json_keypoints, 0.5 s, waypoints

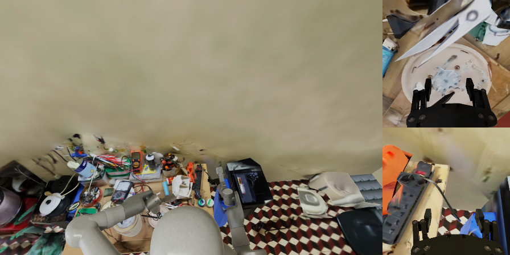R 564 -216 90, 80 14 -58, 16 -99 -2, 69. L 345 179 43, 1 -4 -100, -84 -55 1, 56. Camera -40 -5 1321, 67 -5 -74, -7 -100 0
{"right": {"points": [467.3, -233.4, 159.0, 556.7, -172.1, 90.8, 570.9, -260.3, 88.7]}, "left": {"points": [343.9, 183.9, 162.7, 313.4, 158.0, 43.3, 377.4, 199.9, 42.3]}}

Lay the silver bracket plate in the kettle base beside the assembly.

{"left": {"points": [346.7, 184.7, 156.0, 326.7, 166.2, 36.0, 371.8, 195.4, 36.0]}}
